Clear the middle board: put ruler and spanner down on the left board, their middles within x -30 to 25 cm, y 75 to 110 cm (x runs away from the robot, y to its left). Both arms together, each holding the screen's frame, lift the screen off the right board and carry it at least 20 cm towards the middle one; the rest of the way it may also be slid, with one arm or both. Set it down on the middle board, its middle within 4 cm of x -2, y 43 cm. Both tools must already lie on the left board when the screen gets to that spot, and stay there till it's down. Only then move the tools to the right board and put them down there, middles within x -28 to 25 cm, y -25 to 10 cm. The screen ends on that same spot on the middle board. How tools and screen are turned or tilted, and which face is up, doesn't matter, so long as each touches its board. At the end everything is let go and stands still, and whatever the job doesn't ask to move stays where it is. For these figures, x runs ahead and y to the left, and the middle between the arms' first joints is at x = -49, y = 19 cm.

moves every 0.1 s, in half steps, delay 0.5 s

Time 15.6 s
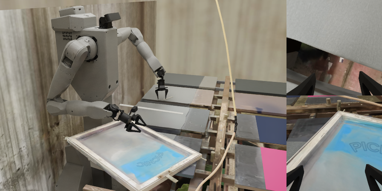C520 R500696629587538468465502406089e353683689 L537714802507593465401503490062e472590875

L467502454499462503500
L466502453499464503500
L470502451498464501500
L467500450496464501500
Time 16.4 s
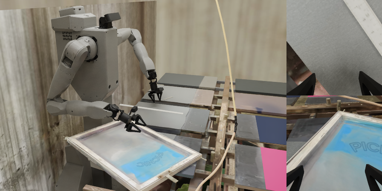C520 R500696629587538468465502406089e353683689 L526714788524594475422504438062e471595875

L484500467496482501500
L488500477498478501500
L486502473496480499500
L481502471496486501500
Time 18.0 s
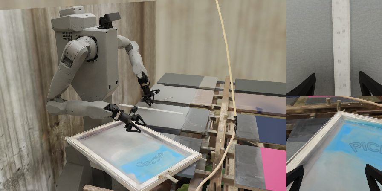C520 R500696629587538468465502406089e353683689 L516714773533594491465503406062e466619872

hold
L502512495500500500490
L506522492500500500490
L507526491500498500494
L504522494
L501518497
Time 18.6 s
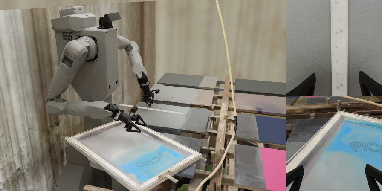C520 R500696629587538468465502406089e353683689 L515714771533594490465502406062e466621871

L504516499
L504518501
L502518499
L502516499
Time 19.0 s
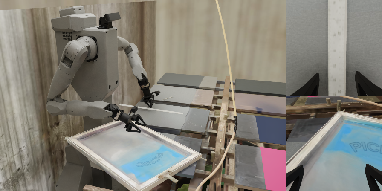C520 R500696629587538468465502406089e353683689 L516718770533594490467501406051e465625870

L502514499
L504514499
L502512499
L502510499
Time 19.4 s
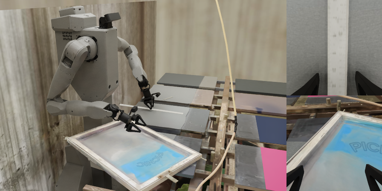C520 R500696629587538468465502406089e353683689 L516721770533594491467502406051e464628869

L500506500
L497502499498500501460e509492501
L498500501498500501460e509490501
L500500506501500502463
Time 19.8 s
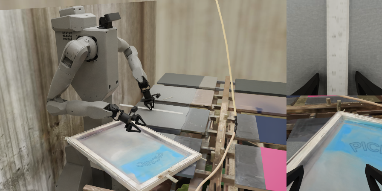C520 R500696629587538468465502406089e353683689 L517723770533594491466503406051e464629868

L498496507501500502471
L500496506500500500471
L499498504502500499471
hold
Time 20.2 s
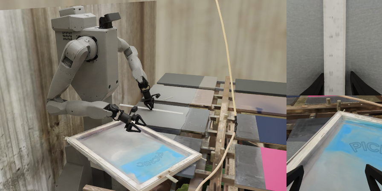C520 R500696629587538468465502406089e353683689 L516722769533594490467502406030e464629868

L500502500
L502504499
L504506499
L500500500
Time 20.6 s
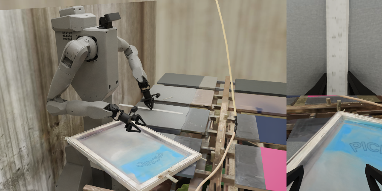C520 R500696629587538468465502406089e353683689 L516722770533594490467502406030e464628868

L500500500
hold
hold
hold
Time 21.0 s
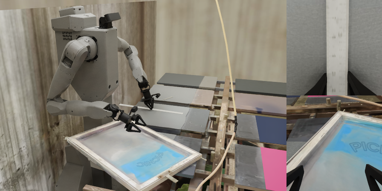C520 R500696629587538468465502406089e353683689 L517722770533594490467502406030e464628869

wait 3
L500486500
L501474502
L512460517500502500490
L528452532502506499490
L542462551503508497490
L546476558503508497490
L547488562502508499490
L551494565504508499490
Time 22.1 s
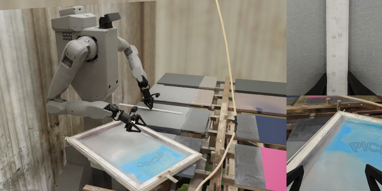C520 R500696629587538468465502406089e353683689 L516719770532594489466501406030e465624870

L551496565504510499490
L549496561502510499490
L550494563504508499490
L551494565504508499490
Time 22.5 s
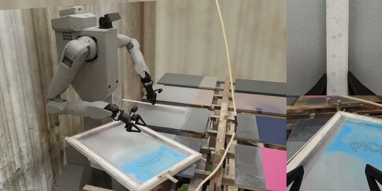C520 R500696629587538468465502406089e353683689 L523714778532594486461500408030e469611873

L549496561504508499490
L549496561503508497490
L549496559501508497490
L549496561502508499490
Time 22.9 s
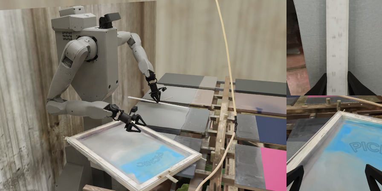C520 R500696629587538468465502406089e353683689 L532714790531594485454500411030e471600874

L550496563504508499490
L549496561501508497490
L549496559501508497490
L551496560504508499490
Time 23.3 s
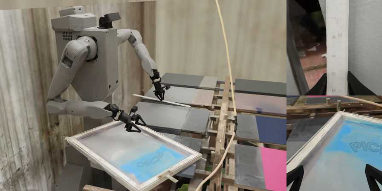C520 R500696629587538468465502406089e353683689 L540714800530594483448500414030e472594875

L552494558502508499490
L550496557500508500490
L548496557501506497490
L549496555501506497490
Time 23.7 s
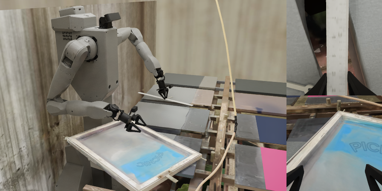C520 R500696629587538468465502406089e353683689 L549715812528594481442501418030e472591875

L548496553499508498490
L553496553499508498490
L551496554499506498490
L552496551499506498490
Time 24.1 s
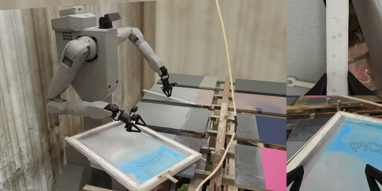C520 R500696629587538468465502406089e353683689 L558714823527594480437502422030e473591874

L550498550499508498490
L552498551499508496490
L552500550499506496490
L548500546499506496490
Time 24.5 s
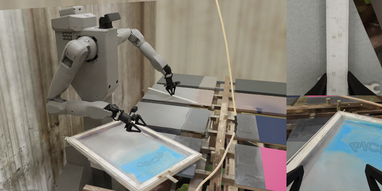C520 R500696629587538468465502406089e353683689 L566714834525594478432501427030e473595874

L535498526
L530500519497502497490
L528504520497504499490
L535504526e504548486
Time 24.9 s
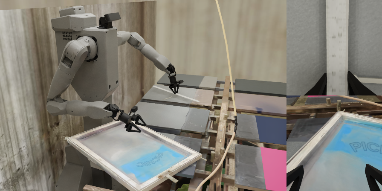C520 R500696629587538468465502406089e353683689 L575715845524594477427502432030e473603873

L529504515499502496490
L515504505
L503512501
L505510502
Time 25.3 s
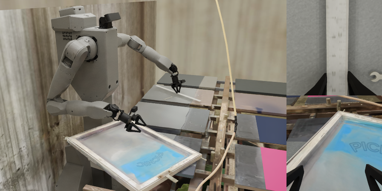C520 R500696629587538468465502406089e353683689 L580716852523594476424502435030e473610871

L509510501
L509510501
L508506499
L506504498
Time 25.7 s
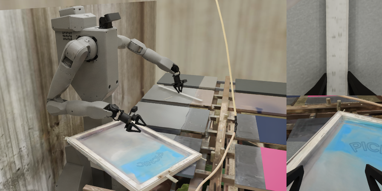C520 R500696629587538468465502406089e353683689 L583717854524594476424502435030e474616869

L506506498
L504504501498500501526
L506500498498500501526
L507496495499500498523
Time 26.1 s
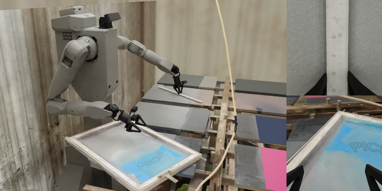C520 R500696629587538468465502406089e353683689 L584720855524594476424503435030e474619868

L504496499499500498505
hold
hold
hold
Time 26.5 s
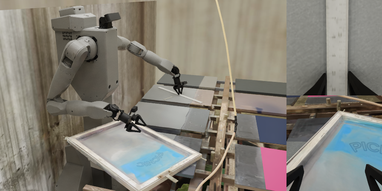C520 R500696629587538468465502406089e353683689 L584721855523594475424502435050e474620868

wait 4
L502488499
L500474500
L496456489503506501517
L491444480504512501517
Re495500485 L486452460504520501509
Re494500483 L478466450505526502500
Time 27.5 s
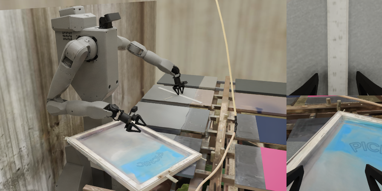C520 R500696629587538468465502406089e353683689 L584720854524594474424502435054e474619868

L475484443506528504500
L474494433504530505500
L474500433503530503500
L482496430503528501500
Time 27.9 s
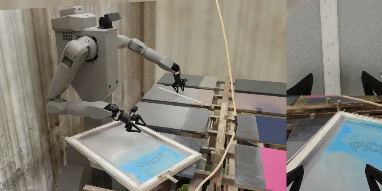C520 R500696629587538468465502407089e353683689 L583711849522594474419502441070e474613870

L480498431504528501500
L479500429504530501500
L476500428503530501500
L479500429503528501500
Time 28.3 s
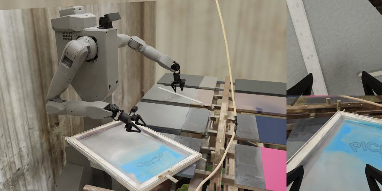C520 R500696629587538468465502406089e353683687 L578709837514595474409502459070e474610871

Re495500487 L479498429503528501500
Re495500487 L479498429502530499500
L478498427504530499500
L479500429504528501500
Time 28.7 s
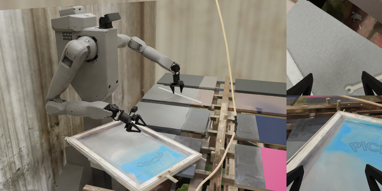C520 R500696629587538468465502406089e352682687 L573709825507597475402502479070e475612870

L480498426503528501500
L480498426502528499500
L480498426503530497500
L479498429504530499500e510540480
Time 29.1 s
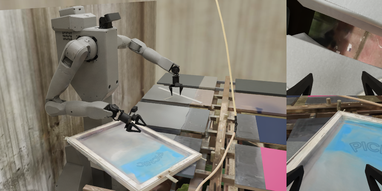C520 R500696629587538469465502406089e352682686 L568709812502597477400502500070e477616868

R497492492504502511482 L481498428504530499500e511542477
R493484486508502523482 L480500424501528497500
R491474480509502524491 L476498426502528499500
R494464470505504520500 L478496427504530499500
